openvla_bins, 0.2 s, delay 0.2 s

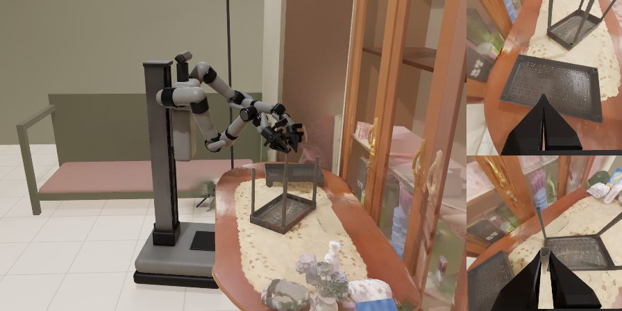R 236 -23 1792, 70 67 -25, -61 38 -70, 13. L 320 -27 2098, 13 88 -46, -98 5 -17, 0. Base. Camera 842, 0 -94 -34

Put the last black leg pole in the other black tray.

129 128 129 129 127 126 0 128 128 128 128 128 128 0 128 128 128
